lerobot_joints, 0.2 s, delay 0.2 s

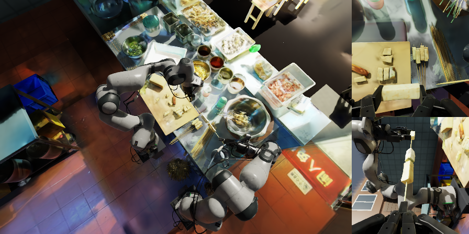R joints 28 21 -31 -121 71 62 -57, 392 -47 343, -50 86 0, -1 0 -100, 2. L joints -53 -42 54 -137 21 108 -9, 410 329 334, -3 -22 -97, -10 -97 23, 64. Camera 35 -19 1440, 18 24 -95, 80 -59 0
{"right_j1.pos": 27.8, "right_j2.pos": 20.8, "right_j3.pos": -30.8, "right_j4.pos": -120.8, "right_j5.pos": 70.6, "right_j6.pos": 62.2, "right_j7.pos": -56.9, "right_grip.pos": 2, "left_j1.pos": -53.3, "left_j2.pos": -41.7, "left_j3.pos": 54.4, "left_j4.pos": -136.8, "left_j5.pos": 21.1, "left_j6.pos": 108.1, "left_j7.pos": -8.6, "left_grip.pos": 72}

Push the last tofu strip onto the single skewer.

{"right_j1.pos": 27.8, "right_j2.pos": 20.8, "right_j3.pos": -30.8, "right_j4.pos": -120.8, "right_j5.pos": 70.6, "right_j6.pos": 62.2, "right_j7.pos": -56.9, "right_grip.pos": 0, "left_j1.pos": -53.8, "left_j2.pos": -39.7, "left_j3.pos": 52.4, "left_j4.pos": -136.9, "left_j5.pos": 21.0, "left_j6.pos": 109.6, "left_j7.pos": -12.8, "left_grip.pos": 72}
